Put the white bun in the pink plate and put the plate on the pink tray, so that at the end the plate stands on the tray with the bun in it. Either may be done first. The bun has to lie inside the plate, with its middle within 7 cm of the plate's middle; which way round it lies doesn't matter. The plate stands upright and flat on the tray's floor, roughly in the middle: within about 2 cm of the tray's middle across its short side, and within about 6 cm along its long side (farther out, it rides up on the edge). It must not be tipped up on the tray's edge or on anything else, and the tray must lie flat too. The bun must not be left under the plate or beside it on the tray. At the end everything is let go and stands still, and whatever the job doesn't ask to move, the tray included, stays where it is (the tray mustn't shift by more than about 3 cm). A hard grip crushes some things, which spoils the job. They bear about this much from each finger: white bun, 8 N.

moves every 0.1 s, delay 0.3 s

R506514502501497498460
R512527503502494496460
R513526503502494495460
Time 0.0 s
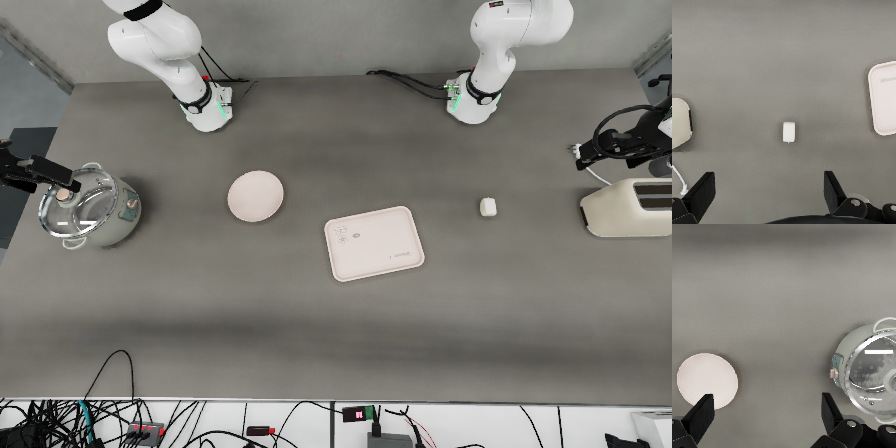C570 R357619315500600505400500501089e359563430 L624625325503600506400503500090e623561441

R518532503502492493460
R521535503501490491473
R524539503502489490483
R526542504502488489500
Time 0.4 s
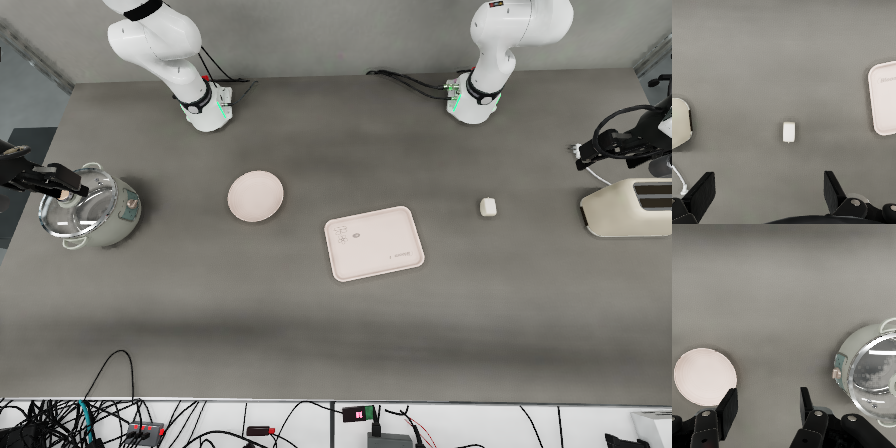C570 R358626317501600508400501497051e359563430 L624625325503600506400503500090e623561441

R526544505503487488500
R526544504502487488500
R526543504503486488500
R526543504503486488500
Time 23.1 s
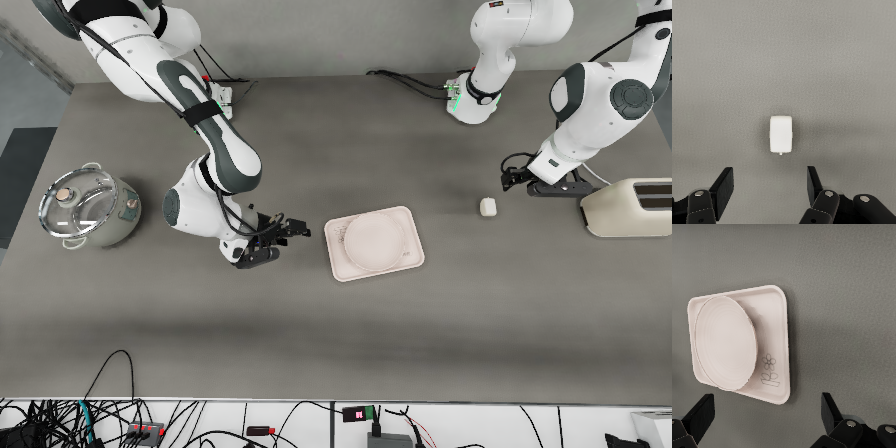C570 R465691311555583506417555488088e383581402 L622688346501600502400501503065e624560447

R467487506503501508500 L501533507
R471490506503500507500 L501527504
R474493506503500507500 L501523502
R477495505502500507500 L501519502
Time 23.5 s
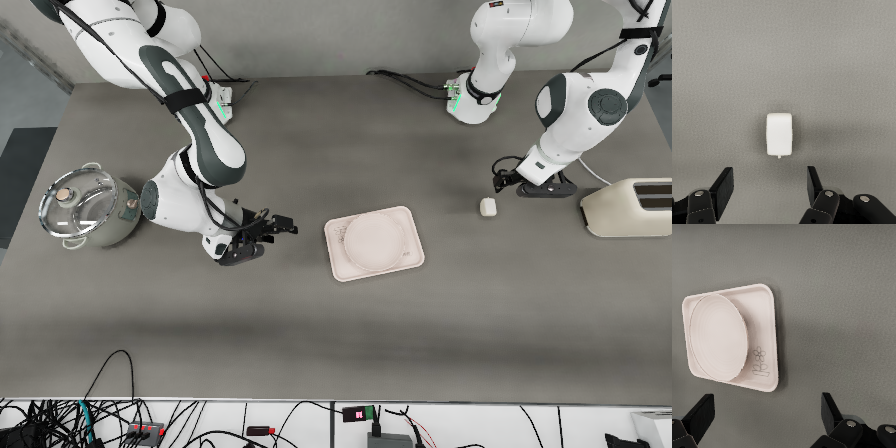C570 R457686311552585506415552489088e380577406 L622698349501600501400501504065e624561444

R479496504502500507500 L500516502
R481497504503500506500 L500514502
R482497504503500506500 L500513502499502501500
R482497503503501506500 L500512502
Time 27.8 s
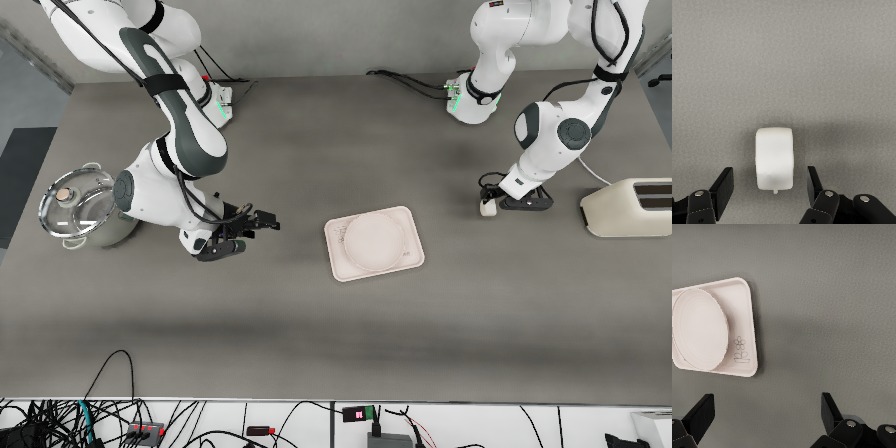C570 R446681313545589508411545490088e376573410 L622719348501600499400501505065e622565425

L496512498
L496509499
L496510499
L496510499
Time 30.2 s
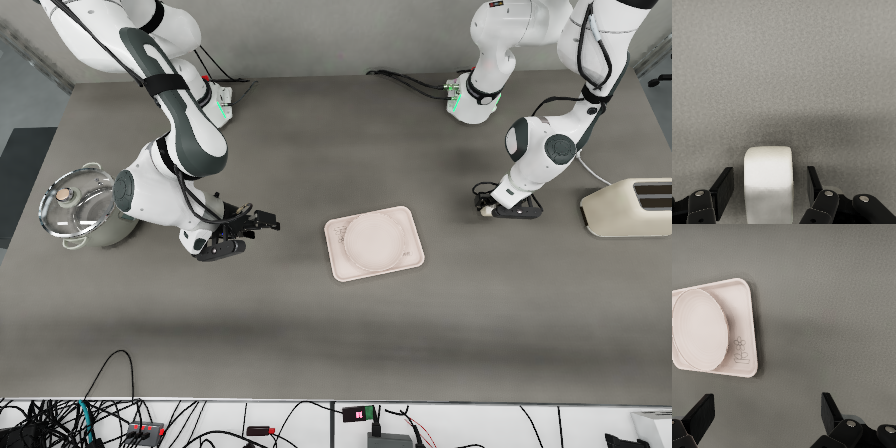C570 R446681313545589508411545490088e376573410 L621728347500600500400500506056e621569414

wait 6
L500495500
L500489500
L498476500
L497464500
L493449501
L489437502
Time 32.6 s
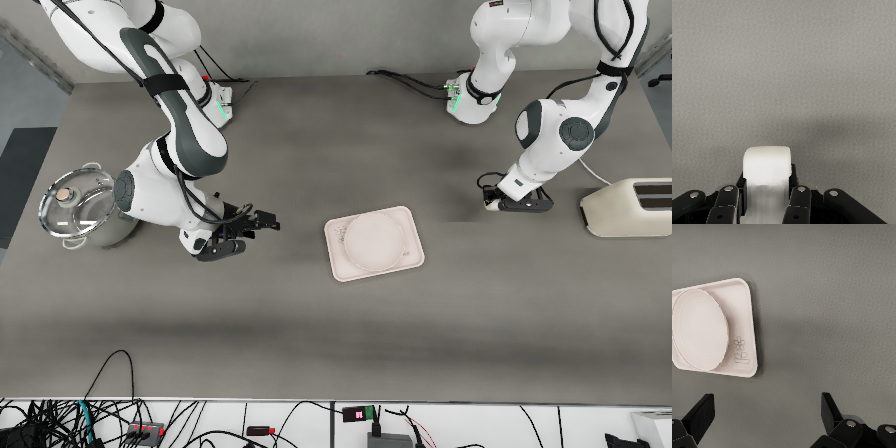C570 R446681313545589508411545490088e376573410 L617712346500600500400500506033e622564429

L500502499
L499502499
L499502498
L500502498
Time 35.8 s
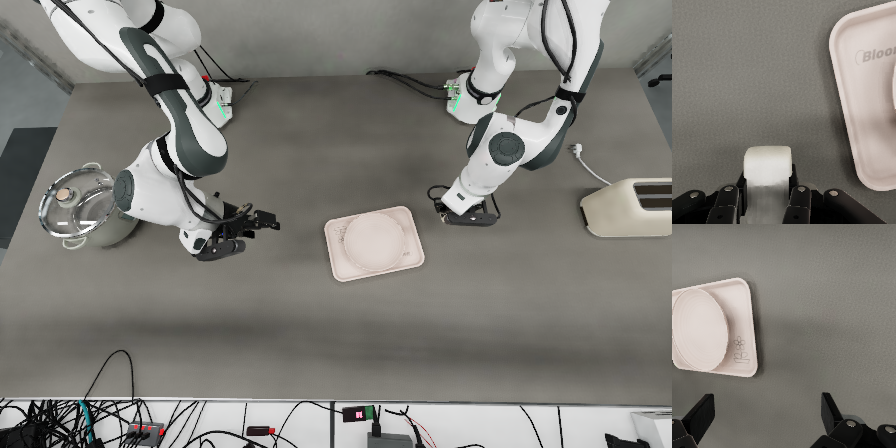C570 R446681313545589508411545490088e376573410 L579710335500600499400500506033e611568419

L464500488
L462501487
L457500486
L466500489
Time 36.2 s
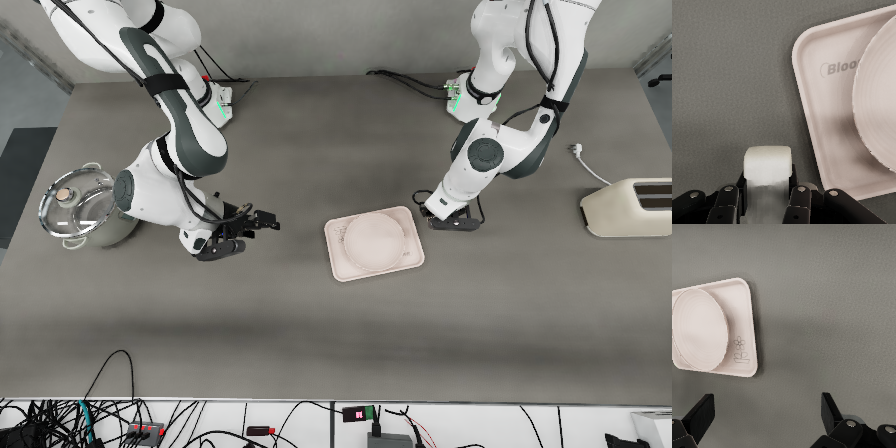C570 R446681313545589508411545490088e376573410 L568710332500600499400501506033e608570415

L464500489
L462500487
L456500486
L465500489
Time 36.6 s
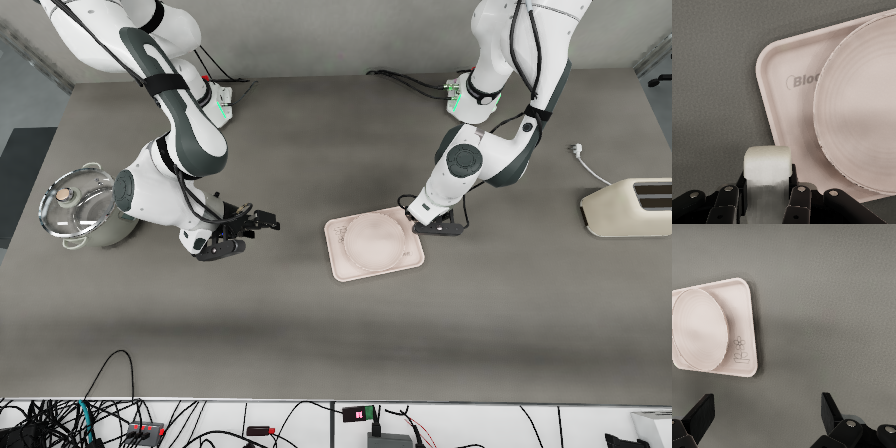C570 R446681313545589508411545490088e376573410 L558711328501600499400501505033e604573412

L462500488
L461500487
L455499485
L465499488
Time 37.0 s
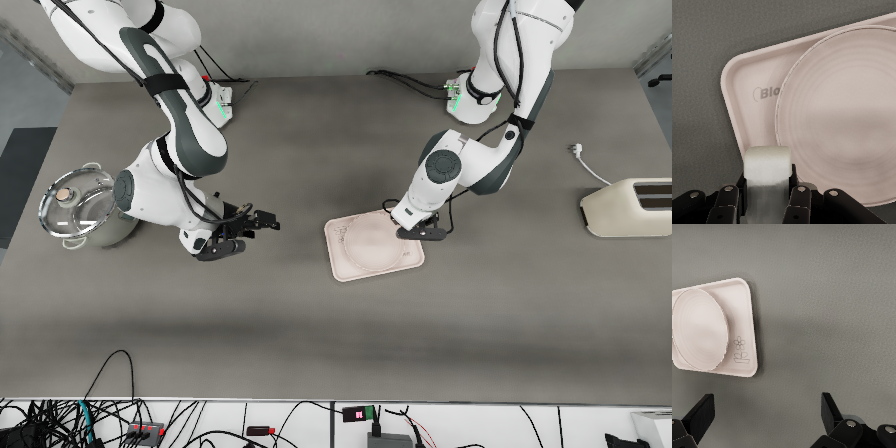C570 R446681313545589508411545490088e376573410 L547711325501600499400501505033e600577408

L463504488
L461507487
L457509486
L465507488
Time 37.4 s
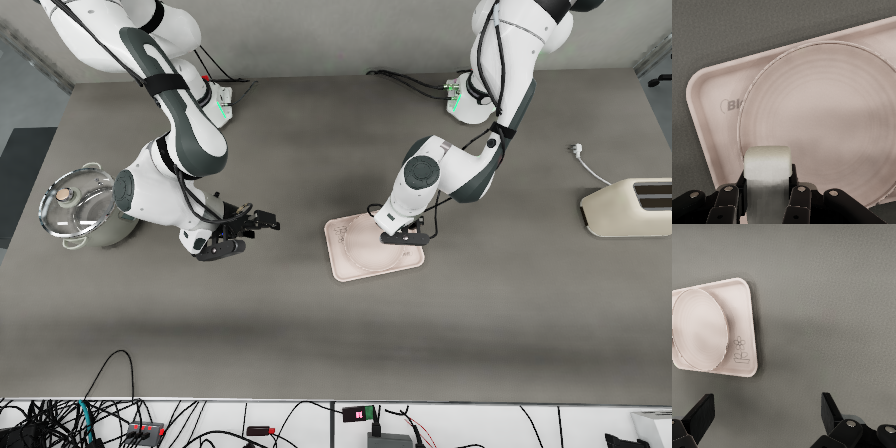C570 R446681313545589508411545490088e376573410 L537711322501600499400501505033e595581405

L473514491
L481519493
L486521494
L487519494
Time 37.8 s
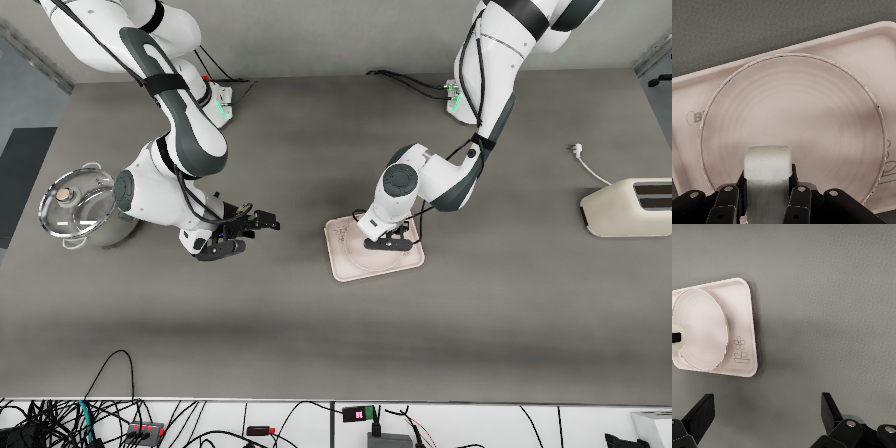C570 R446681313545589508411545490088e376573410 L527713319501600499400501506033e590587401

L489515495
L490512495
L492509496
L493507496
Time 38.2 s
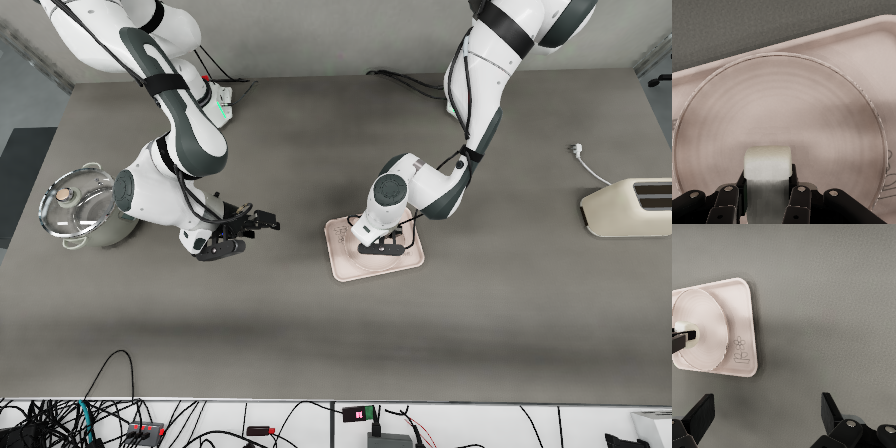C570 R446681313545589508411545490088e376573410 L524720318502600501400502506033e587592398

L494504496
L494505496
L494505496
L494505496
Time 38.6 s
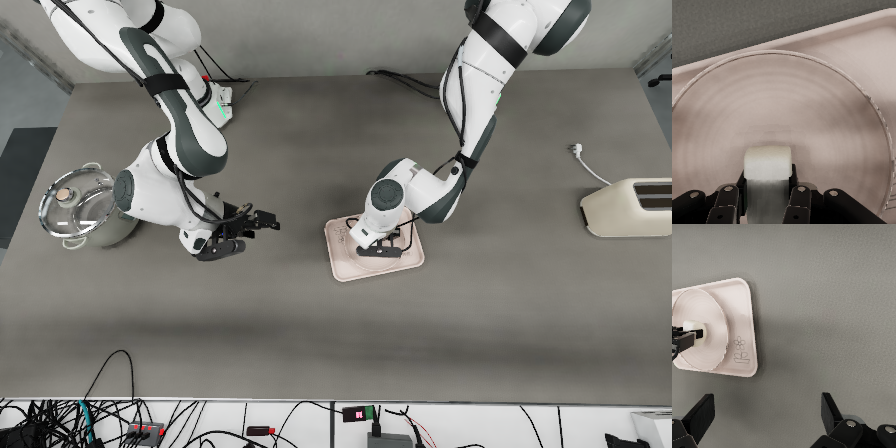C570 R446681313545589508411545490088e376573410 L523724318502600501400502506033e586594396

L494503496
L494501496
L495499496
L495499497
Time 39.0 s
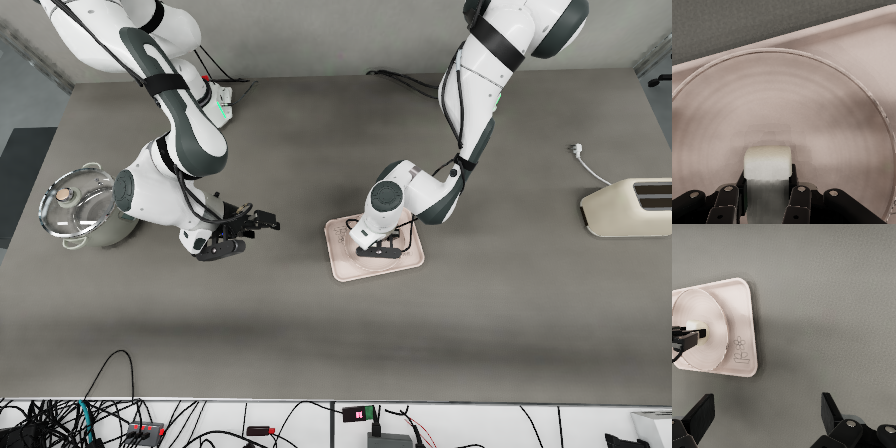C570 R446681313545589508411545490088e376573410 L523726318502600501400502506033e586595396

L495499497
L496499498
L497500500
hold
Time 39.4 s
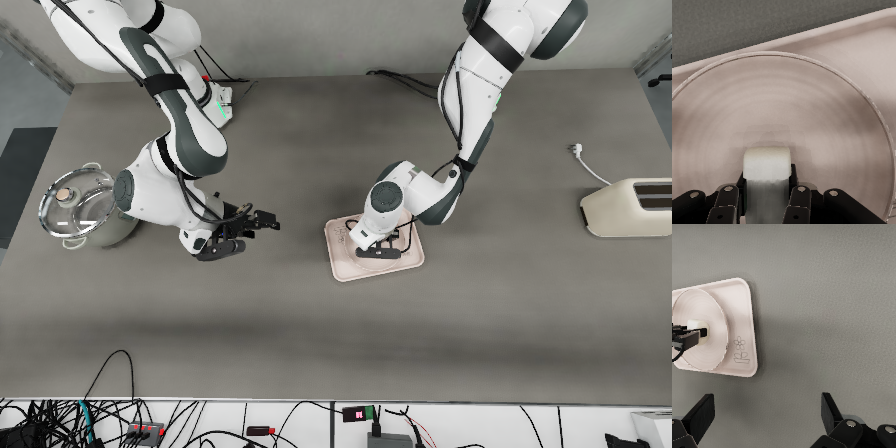C570 R446681313545589508411545490088e376573410 L522726318501600500400501506033e586596395

hold
hold
hold
hold
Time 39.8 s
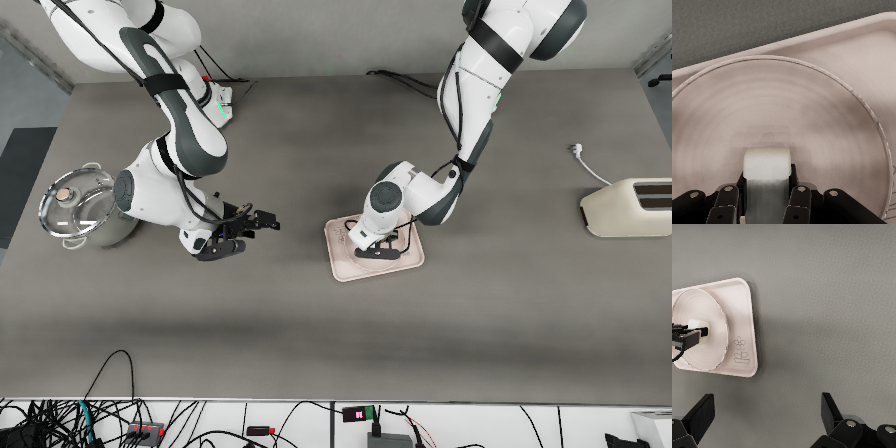C570 R446681313545589508411545490088e376573410 L522726317501600500400501506033e586596395

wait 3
L501497500500500501540
L501495500500500501540
L501486500500500500540
L502476501501500500540
L503457501501500500529
L505439504501500500516
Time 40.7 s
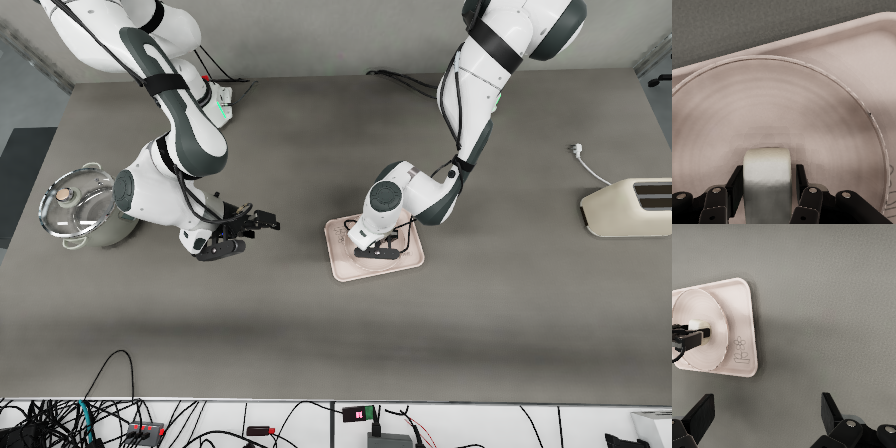C570 R446681313545589508411545490088e376573410 L521726317500600499400500506053e586596395

L506423506
L508414508
L508416510
L508421511
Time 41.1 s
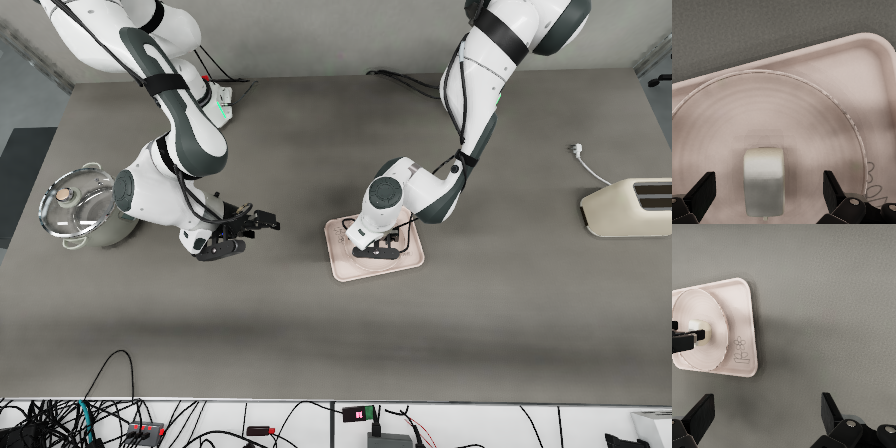C570 R446681313545589508411545490088e376573410 L520717315500600498400500506089e587593397

L506448512503500500500
L505471511504500501500
L503490511504500501500
L502499510504500501500
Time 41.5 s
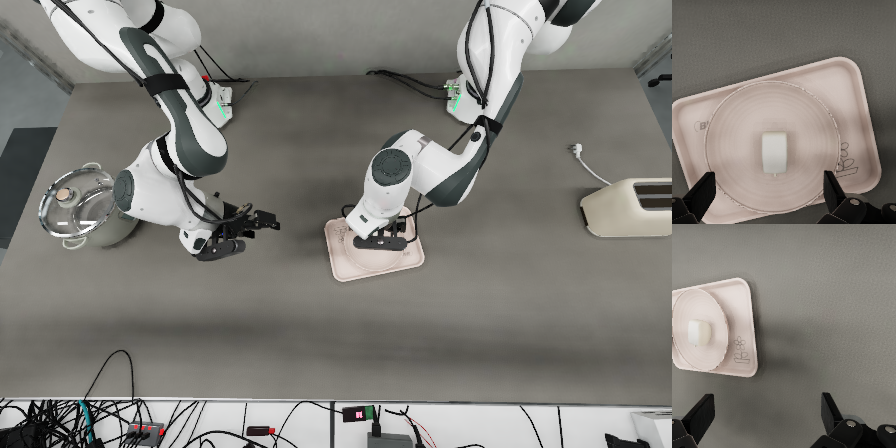C570 R446681313545589508411545490088e376573410 L521693314501600497400501506089e591584403

L502500510504500501500
L502500510504500501500
L501499508504500502500
L500499506503500502500
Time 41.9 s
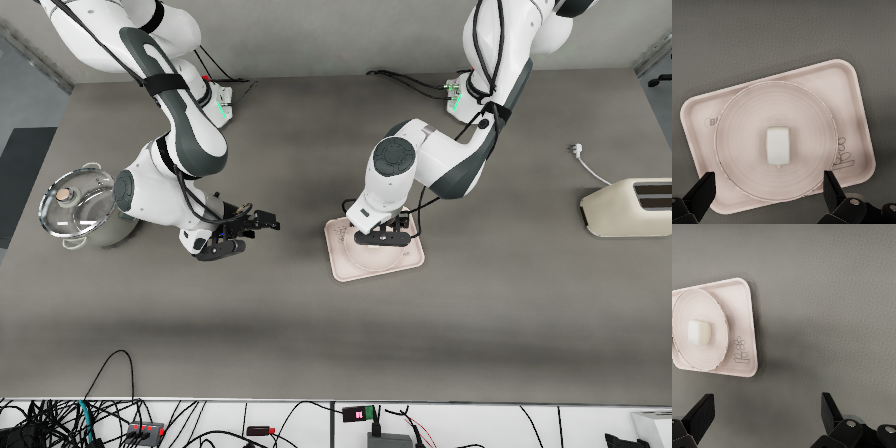C570 R446681313545589508411545490088e376573410 L521688315502600497400502506089e592582405

L501498504
L501498503
L501498502
L501498502
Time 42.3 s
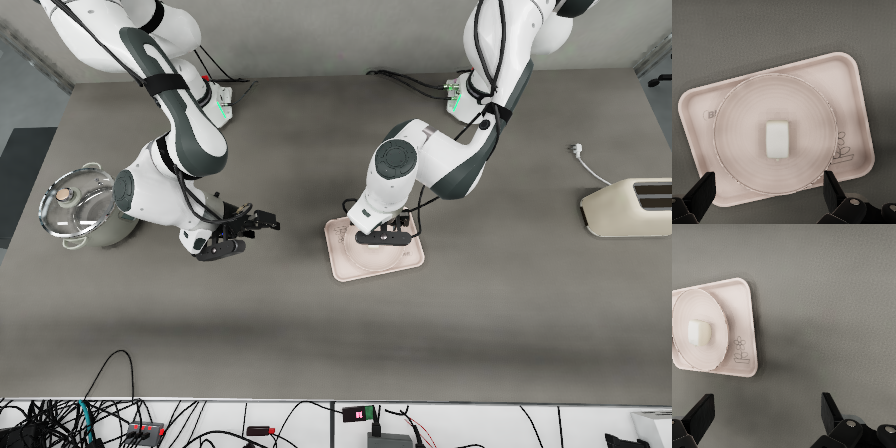C570 R446681313545589508411545490088e376573410 L521689317501600500400501504089e592582405

L501498502
L501498501
L501498501
L501498501
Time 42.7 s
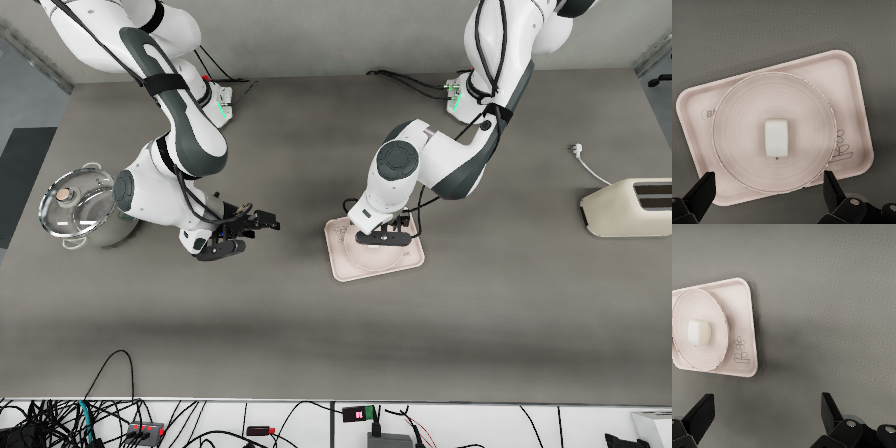C570 R446681313545589508411545490088e376573410 L521689317500600500400500505089e592582405

L501498501
hold
hold
hold
hold
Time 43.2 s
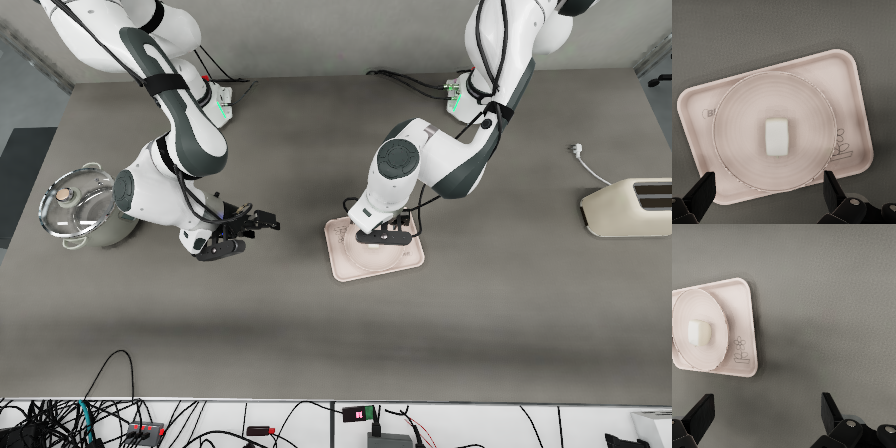C570 R446681313545589508411545490088e376573410 L521688317500600500400500505089e593582406

hold
hold
hold
hold
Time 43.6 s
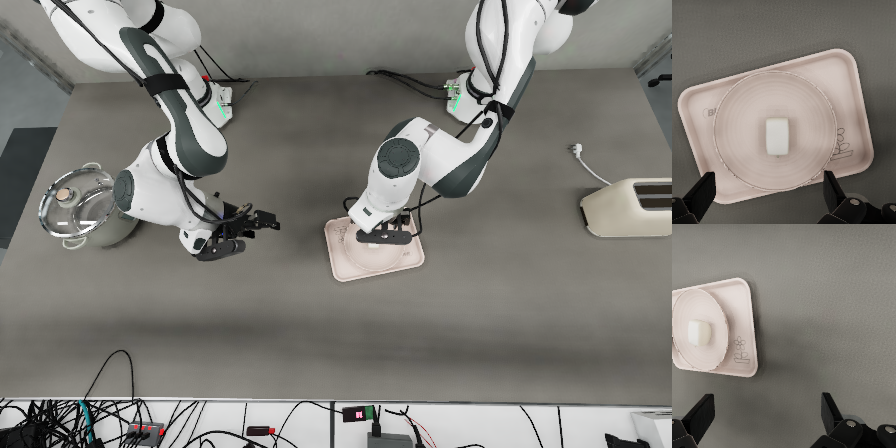C570 R446681313545589508411545490088e376573410 L522688317500600500400500505089e593581406

hold
hold
hold
hold
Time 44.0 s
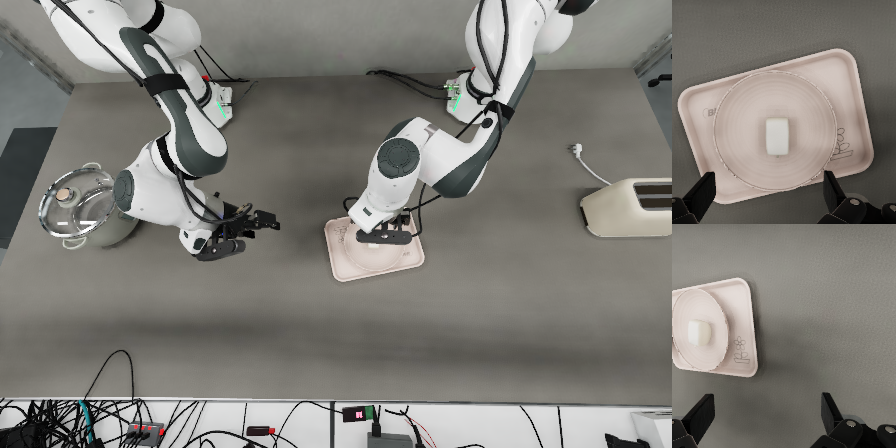C570 R446681313545589508411545490088e376573410 L522688317500600500400500505089e593581406

hold
hold
hold
hold
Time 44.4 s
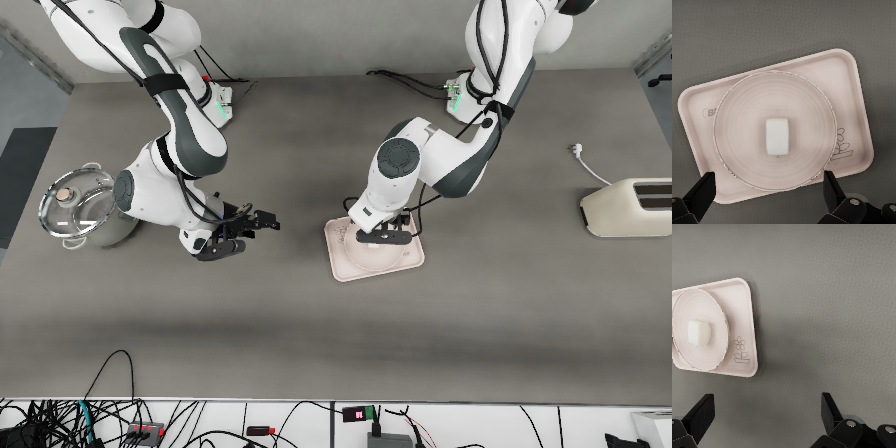C570 R446681313545589508411545490088e376573410 L522688317500600500400500505089e593581406

done
